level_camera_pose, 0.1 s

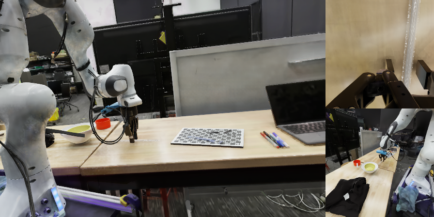R -179 359 957, 0 100 -1, 21 0 98, 37. Camera 375, -3 23 97, 99 11 0
R455590489500600499521500598037

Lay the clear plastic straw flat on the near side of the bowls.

R456591491501600499521501598037
